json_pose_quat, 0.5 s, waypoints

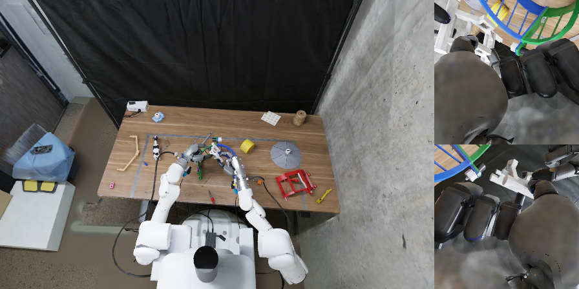R 465 0 254, 43 83 -35, -90 41 -13, 11, tips -67 -153 227, -66 -171 227, -31 -138 134, -12 -143 127, 7 -146 125. L 494 47 246, 9 -85 -51, 93 26 -27, 22, tips -51 155 219, -51 187 220, -18 147 127, 0 153 117, 17 159 112. Camera -125 -11 1378, 51 2 -86, 5 -100 1
{"right": {"position": [0.465, 0.000, 0.254], "rotation": [0.504, -0.474, 0.673, 0.262], "gripper": 0.011, "thumb": [-0.067, -0.153, 0.227], "index": [-0.066, -0.171, 0.227], "middle": [-0.031, -0.138, 0.134], "ring": [-0.012, -0.143, 0.127], "little": [0.007, -0.146, 0.125]}, "left": {"position": [0.494, 0.047, 0.246], "rotation": [0.308, 0.472, 0.731, -0.385], "gripper": 0.022, "thumb": [-0.051, 0.155, 0.219], "index": [-0.051, 0.187, 0.220], "middle": [-0.018, 0.147, 0.127], "ring": [0.000, 0.153, 0.117], "little": [0.017, 0.159, 0.112]}}

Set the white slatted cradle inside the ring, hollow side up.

{"right": {"position": [0.464, 0.000, 0.254], "rotation": [0.503, -0.474, 0.673, 0.263], "gripper": 0.000}, "left": {"rotation": [0.308, 0.472, 0.730, -0.386], "gripper": 0.047, "thumb": [-0.056, 0.144, 0.221], "index": [-0.055, 0.198, 0.222]}}
